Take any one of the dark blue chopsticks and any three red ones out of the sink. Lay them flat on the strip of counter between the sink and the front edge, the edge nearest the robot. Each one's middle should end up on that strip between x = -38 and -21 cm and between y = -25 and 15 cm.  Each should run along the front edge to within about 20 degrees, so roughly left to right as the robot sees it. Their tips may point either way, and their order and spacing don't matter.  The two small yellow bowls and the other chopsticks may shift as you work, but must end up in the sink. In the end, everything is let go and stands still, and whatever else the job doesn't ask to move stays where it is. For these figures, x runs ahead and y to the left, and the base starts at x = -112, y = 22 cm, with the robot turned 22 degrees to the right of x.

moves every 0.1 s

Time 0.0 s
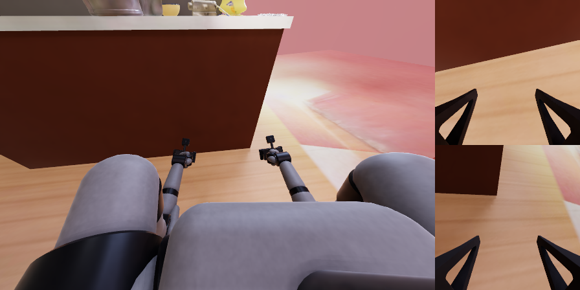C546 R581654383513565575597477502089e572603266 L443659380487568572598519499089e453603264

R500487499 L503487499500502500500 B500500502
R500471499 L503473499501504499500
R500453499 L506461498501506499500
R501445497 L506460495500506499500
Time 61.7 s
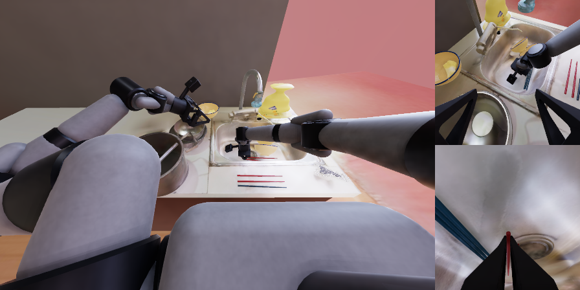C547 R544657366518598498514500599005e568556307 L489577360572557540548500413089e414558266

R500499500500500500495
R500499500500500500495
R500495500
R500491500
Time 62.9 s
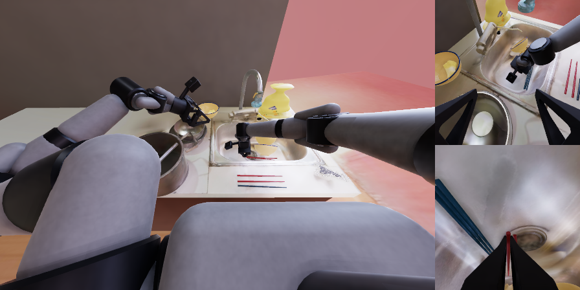C547 R544652366518598498513500599005e570552308 L489577360572557540548500413089e414558266

R502499499
hold
hold
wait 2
R495491493499500501496
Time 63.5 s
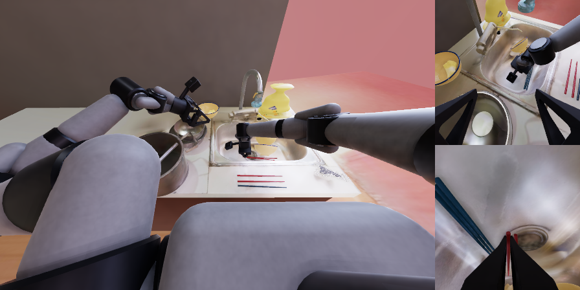C547 R544652365518598497514500599005e571551307 L489577360572557540548500412089e414558266

R489484487498501502496
R487472478498500502496
R489464470497499502496
R495455473497497500496
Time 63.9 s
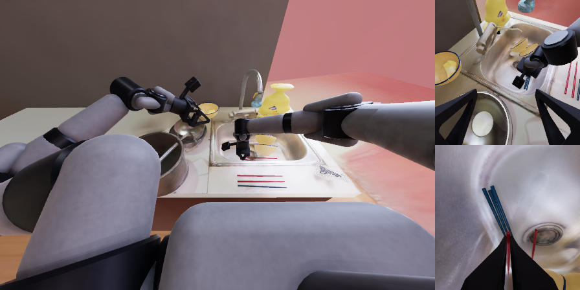C547 R538641353514599491512507599005e576543306 L489577360572557540548500413089e414558266

R500448483499496498496
R500443486499494498496
R497444484499493498496
R493453474499494498496
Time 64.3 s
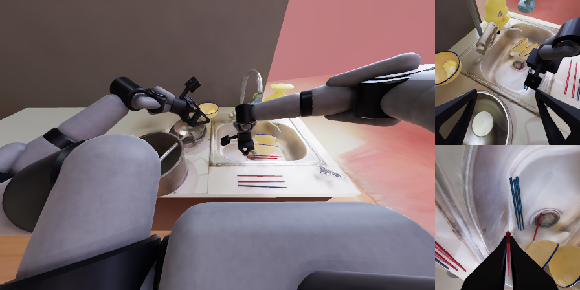C547 R537620345518598490504510599005e580528303 L489577360572557540548500413089e414558266

R488462465499495499496
R485477463499496500496
R487487468499498501496
R487492473
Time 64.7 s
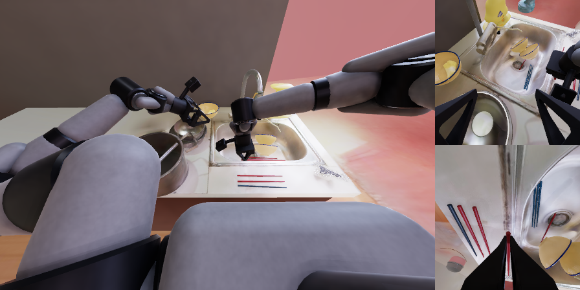C547 R532612329519597487500513599005e581522300 L489577360572557540548500413089e414558266

R487495477500498502496
R488499477
R491507484
R493513492
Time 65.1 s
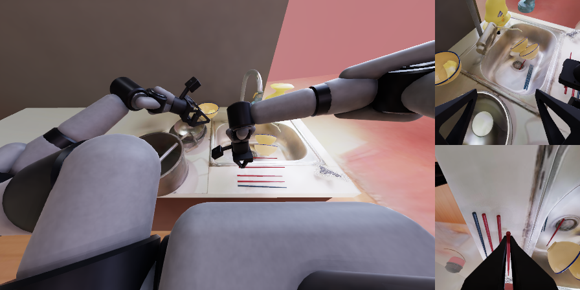C547 R528613321518597487498514599005e582525301 L489577360572557540548500413089e414558266

R496518497e494508505
R496518500e492504504
R496509504501499501514
R495501504501499501511
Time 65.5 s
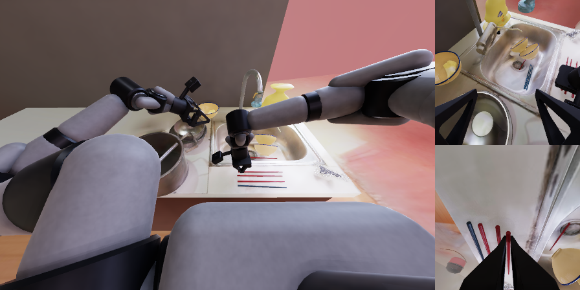C547 R528619319518597486499514599011e581528302 L489577360572557540548500413089e414558266

R496499502500499501508
R496499503
R497499503
R497499503
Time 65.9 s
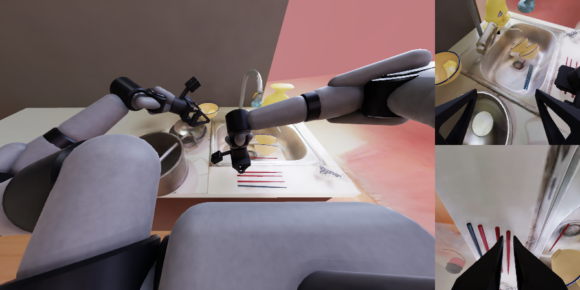C547 R528619320518597486498514599015e581527302 L489577360572557540548500413089e414558266

R498494502
R499489502
R499480501
R499474500
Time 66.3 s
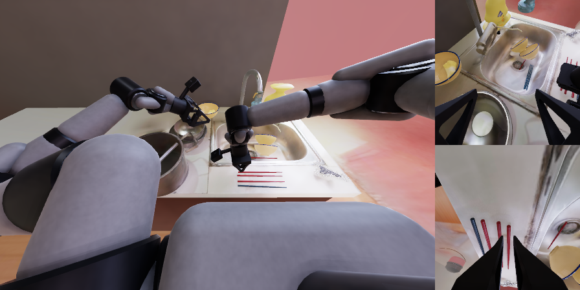C547 R528615320518597486498514599015e580524301 L489577360572557540548500413089e414558266

R499480501
R500492502e498488496
R500499499e498494498
R501499502
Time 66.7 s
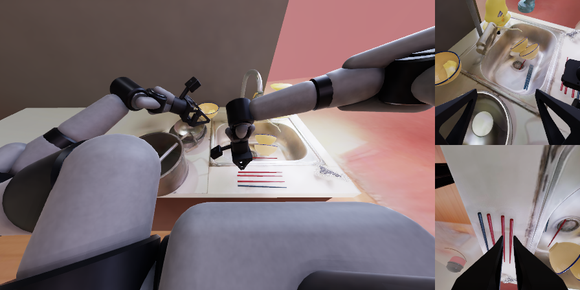C547 R527611319517597485498515599015e580520300 L489577360572557540548500413089e414558266

R499498502
R499498502
hold
R500488501501500500535
R500476500500500500535
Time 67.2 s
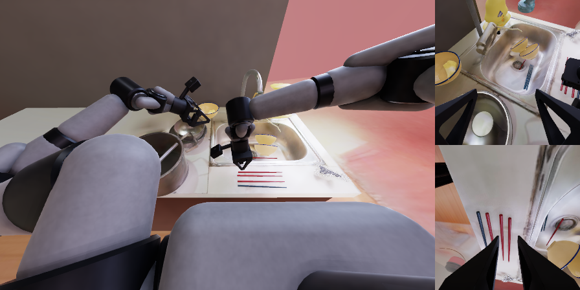C547 R527609320518597487498514599037e580518299 L489577360572557540548500413089e414558266

R500463500500500500521
R501457499
R500463499e497466479
R500472499e496472482
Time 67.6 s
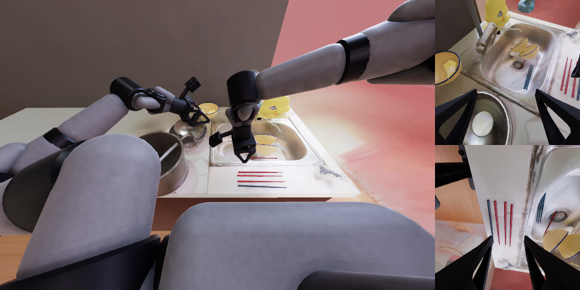C547 R527594320518598488497513599049e579507293 L489577360572557540548500413089e414558266

R501486499
R503495500
R502500498
R502500497
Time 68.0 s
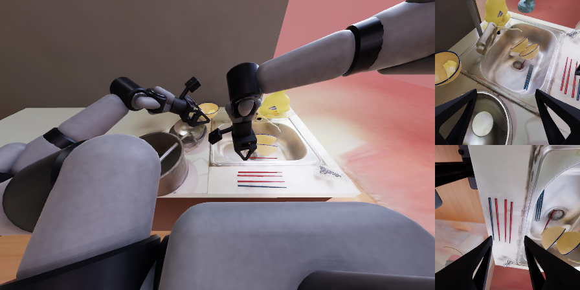C547 R527592320518598488497513599049e579503291 L489577360572557540548500413089e414558266

R502500497
R502500498
R501500498
hold
hold
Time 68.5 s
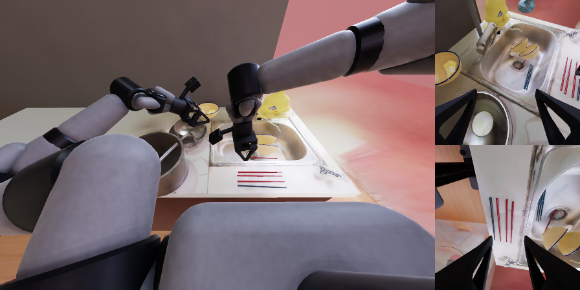C547 R527592320518598487497514599049e579503291 L489577360572557540548500413089e414558266

hold
hold
hold
hold
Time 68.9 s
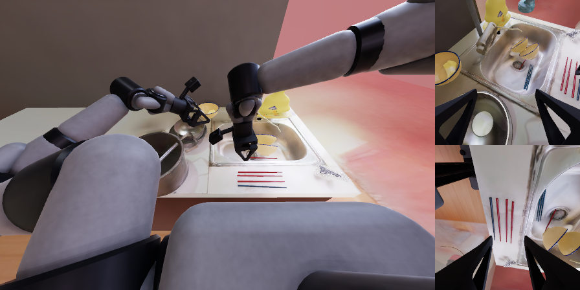C547 R527592320518598487497514599049e579503291 L489577360572557540548500413089e414558266

hold
hold
hold
hold
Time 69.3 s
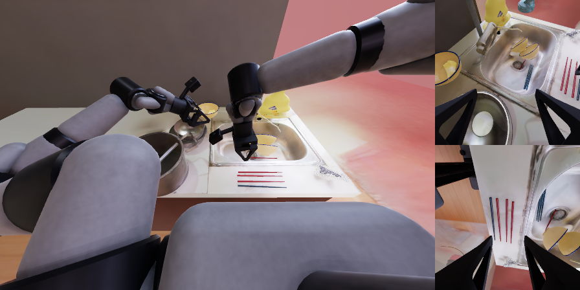C547 R527592320518598487497514599049e579503291 L489577360572557540548500413089e414558266

hold
hold
hold
hold
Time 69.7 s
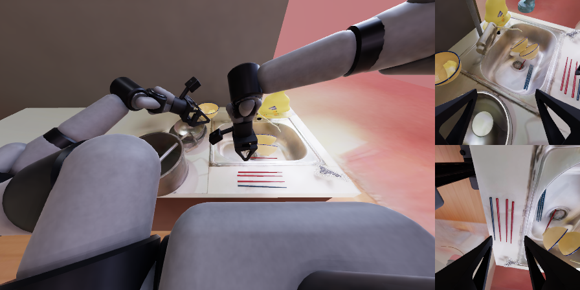C547 R527592320518598487497514599049e579503291 L489577360572557540548500413089e414558266

done
